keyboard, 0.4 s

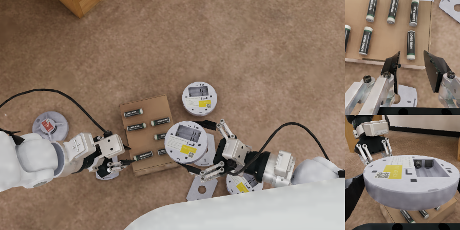R 25 967 240, -92 18 35, 36 0 93, 97. L -106 1076 233, 55 82 19, 31 0 -95, 32. Camera 1192, 0 95 30, 100 0 0

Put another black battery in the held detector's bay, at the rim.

R> s1 x41 L> d1 f4 w1 x1
